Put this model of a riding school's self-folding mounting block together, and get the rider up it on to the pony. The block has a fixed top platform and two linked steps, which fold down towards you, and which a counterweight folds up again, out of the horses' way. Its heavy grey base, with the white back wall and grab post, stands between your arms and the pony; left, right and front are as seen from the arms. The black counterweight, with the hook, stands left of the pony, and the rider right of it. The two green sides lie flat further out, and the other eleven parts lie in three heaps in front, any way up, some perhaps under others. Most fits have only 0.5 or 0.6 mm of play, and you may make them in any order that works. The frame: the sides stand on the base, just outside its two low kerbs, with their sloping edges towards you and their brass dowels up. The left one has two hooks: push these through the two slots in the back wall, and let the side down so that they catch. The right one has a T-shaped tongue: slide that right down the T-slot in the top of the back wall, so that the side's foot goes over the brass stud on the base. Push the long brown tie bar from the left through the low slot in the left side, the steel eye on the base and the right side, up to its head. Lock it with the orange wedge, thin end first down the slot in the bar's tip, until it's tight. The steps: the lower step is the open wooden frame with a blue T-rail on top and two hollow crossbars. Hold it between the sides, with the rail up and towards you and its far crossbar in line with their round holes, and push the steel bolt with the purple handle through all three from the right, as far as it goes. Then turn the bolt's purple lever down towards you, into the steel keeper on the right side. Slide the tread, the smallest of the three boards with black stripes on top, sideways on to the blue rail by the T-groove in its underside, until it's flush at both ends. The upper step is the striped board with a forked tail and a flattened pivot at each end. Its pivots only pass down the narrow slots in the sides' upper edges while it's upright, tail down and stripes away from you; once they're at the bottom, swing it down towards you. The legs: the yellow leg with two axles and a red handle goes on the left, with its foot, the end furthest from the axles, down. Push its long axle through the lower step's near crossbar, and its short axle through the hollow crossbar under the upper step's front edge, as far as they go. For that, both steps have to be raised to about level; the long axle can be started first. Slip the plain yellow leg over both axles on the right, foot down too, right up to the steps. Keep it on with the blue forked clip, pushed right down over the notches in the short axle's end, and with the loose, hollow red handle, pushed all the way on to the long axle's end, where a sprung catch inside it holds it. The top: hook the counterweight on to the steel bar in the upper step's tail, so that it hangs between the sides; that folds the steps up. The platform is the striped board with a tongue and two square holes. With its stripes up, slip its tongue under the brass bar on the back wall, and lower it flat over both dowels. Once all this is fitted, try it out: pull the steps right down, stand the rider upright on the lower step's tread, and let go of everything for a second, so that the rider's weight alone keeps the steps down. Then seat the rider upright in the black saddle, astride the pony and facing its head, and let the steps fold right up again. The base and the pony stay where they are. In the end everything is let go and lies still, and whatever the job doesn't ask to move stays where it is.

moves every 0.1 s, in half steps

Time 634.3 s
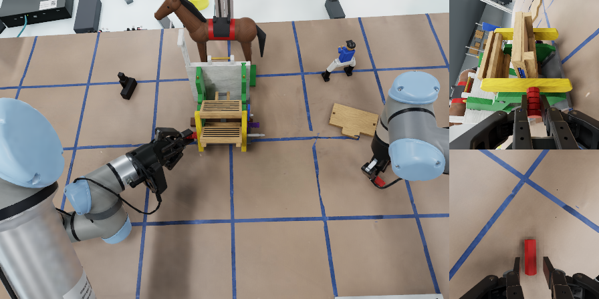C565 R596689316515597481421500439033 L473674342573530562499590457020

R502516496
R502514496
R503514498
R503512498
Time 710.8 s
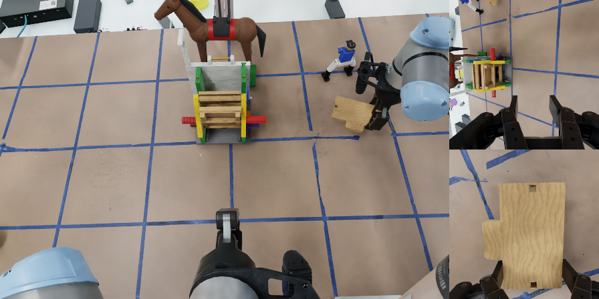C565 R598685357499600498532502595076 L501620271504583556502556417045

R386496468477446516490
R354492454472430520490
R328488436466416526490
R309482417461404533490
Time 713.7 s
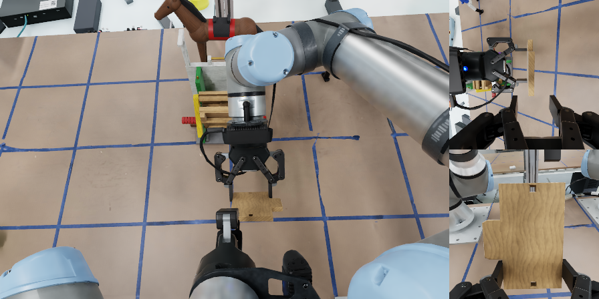C565 R510650288503556417400505500076 L501620271504583556502556417045

L502518512500500500480
L502524515
L501524513500500500493
L501522513
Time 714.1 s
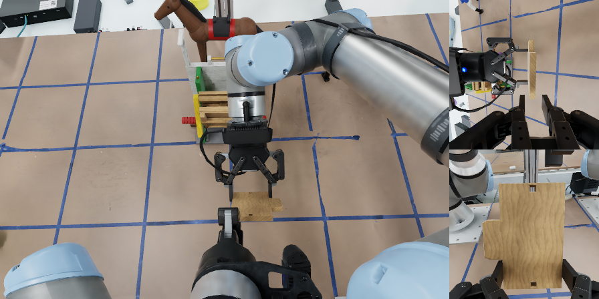C565 R510650288503556417400505500076 L501622273504583556502556417025

L500520512
L500520512
L500518509
L500518509
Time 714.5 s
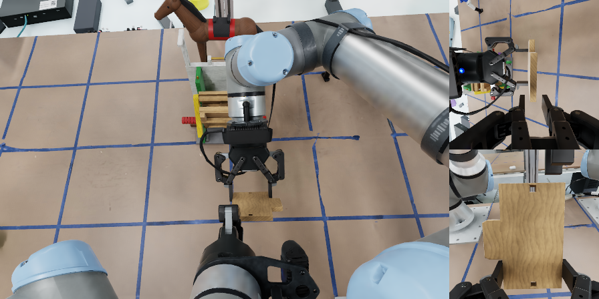C565 R510650288503556417400505500076 L501624274504583556502556417025

L500516509
L500516509
L499514507
L499512507
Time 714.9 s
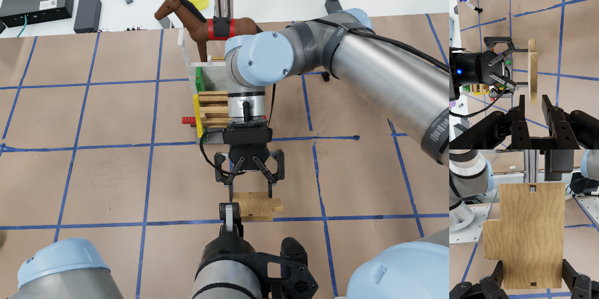C565 R510650288503556417400505500076 L502625275504583556502556417025

L498512505
L500510504
L499510503
L499510503
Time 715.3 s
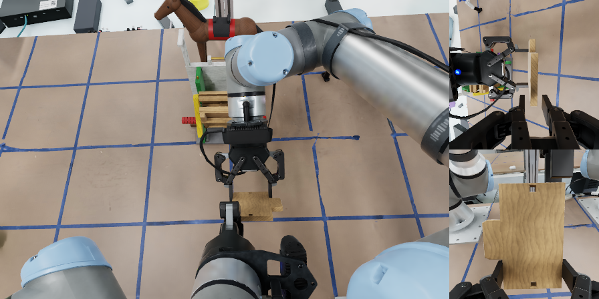C565 R510650288503556417400505500076 L502626276504583556502556417025

L499510503
L500510504
L500510504
L498510505
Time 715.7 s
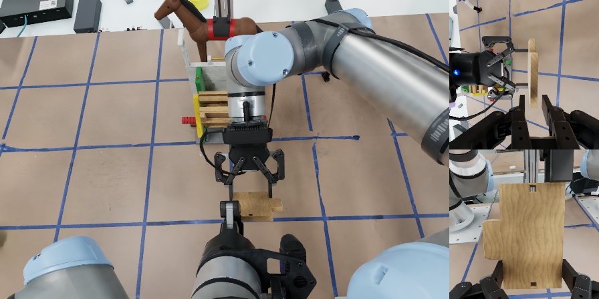C565 R510650288503556417400505500076 L502627276504583556502556417025

L498508505
L498508505
L500510504
L499508503
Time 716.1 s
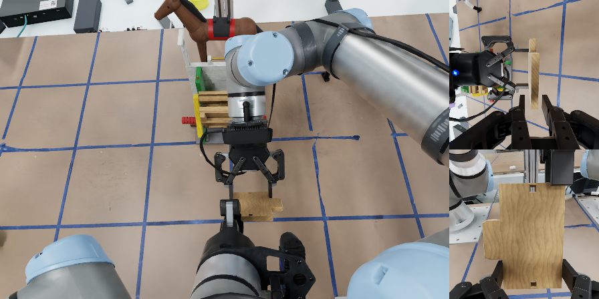C565 R510650288503556417400505500076 L502628277504583556502556417025

L499506503
L498506501
L500504500
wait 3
L499502498500502500475
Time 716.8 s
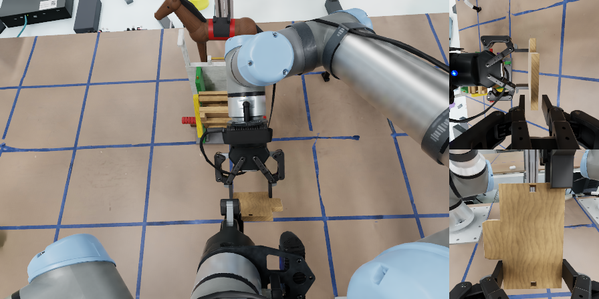C565 R510650288503556417400505500076 L502628277504583556502556417025

L499502498500502500475
L499502498500502500475
hold
L498500501500500500487
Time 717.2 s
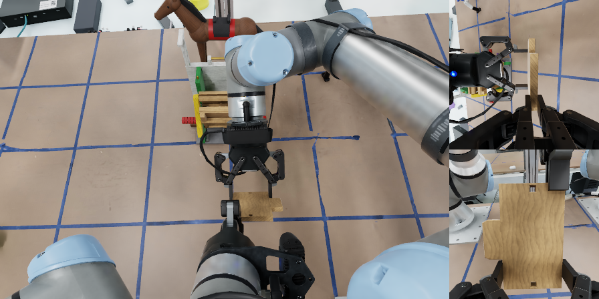C565 R510650288503556417400505500076 L502629277505583556502556417011

L498500501500500500490
L498500501500500500490
L498500501501500502490
hold
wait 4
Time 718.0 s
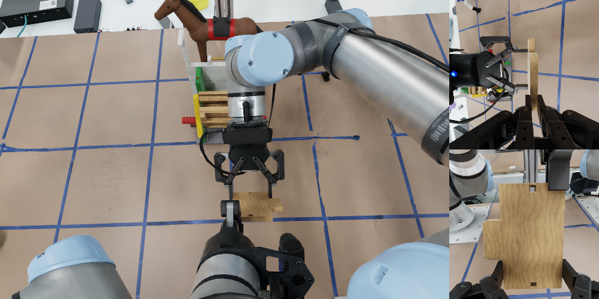C565 R510650288503556417400505500076 L502629277505583556501556417010

hold
hold
hold
R502500499500500500514
R502500499500500500511
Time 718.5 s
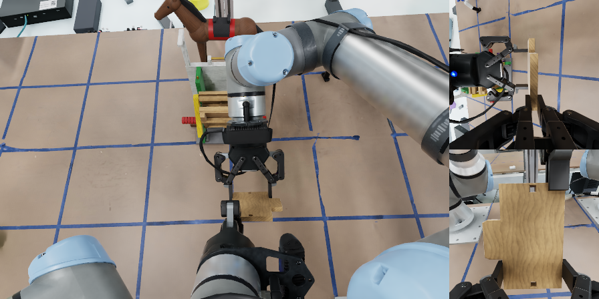C565 R510650288502556417400505500076 L502629277505583556501556417010

R502500499500500500511
R502500499500500500511
R500500500500500500508
hold
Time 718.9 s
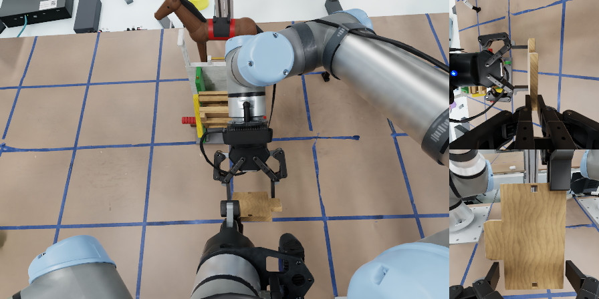C565 R510650288503556417400505500086 L501629277504583556501556417010

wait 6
R499492510
R499486519
R499484523
R501480530
R500478532
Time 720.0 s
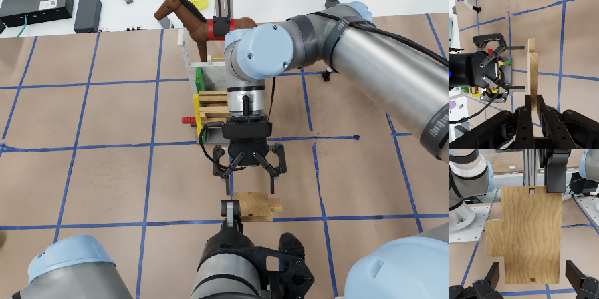C565 R509648291502557418400505500086 L502629277504583556501556417010

R500476537
R501478534
R500478532
R500480532
